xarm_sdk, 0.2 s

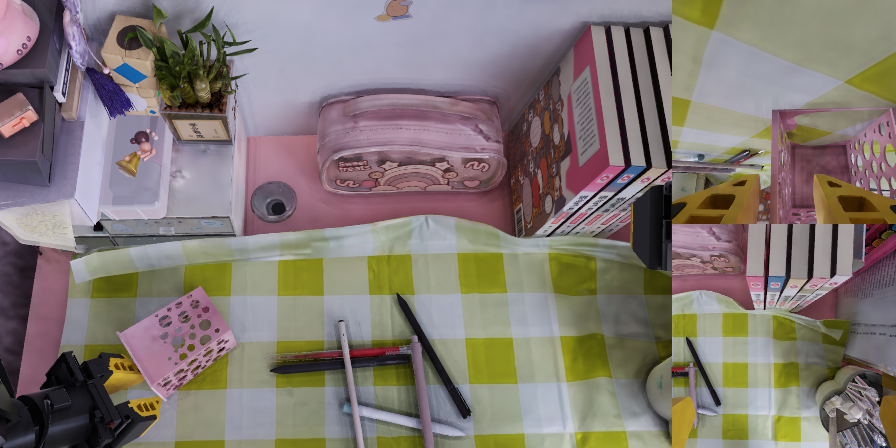R 274 -270 305, 44 3 -90, 1 -100 -3, 94. L 195 235 52, 35 -57 -75, 85 53 -1, 26. Camera 61 31 813, 39 -1 -92, -2 -100 0
right.set_servo_cartesian([274.0, -269.5, 305.2, -178.0, -26.2, -0.2])
right.set_gripper_position(850)
left.set_servo_cartesian([195.2, 235.5, 51.6, -179.3, 41.8, 122.7])
left.set_gripper_position(233)

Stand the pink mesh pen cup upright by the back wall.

left.set_servo_cartesian([191.0, 252.9, 63.0, -180.1, 40.3, 121.8])
left.set_gripper_position(239)
